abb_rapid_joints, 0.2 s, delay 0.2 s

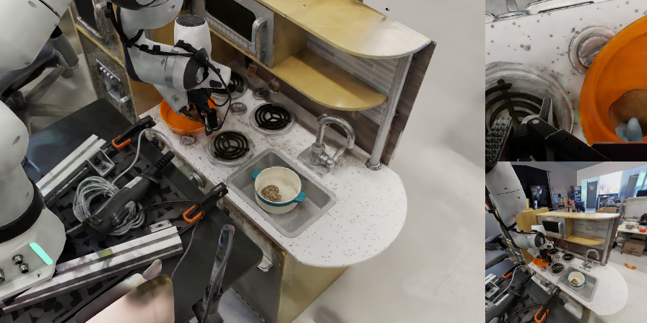R joints 17 62 3 -103 -15 164 37, 536 214 107, -1 -1 -100, 10 100 -1, 88. Camera 7 -624 1136, 40 49 -77, 78 -63 0
MoveAbsJ [16.6,61.7,3.4,-103.4,-15.5,163.9,37.4], vmax, fine, tool0;
g_MoveTo 88.2;

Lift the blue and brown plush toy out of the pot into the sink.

MoveAbsJ [16.6,63.2,3.2,-102.6,-16.0,165.5,36.6], vmax, fine, tool0;
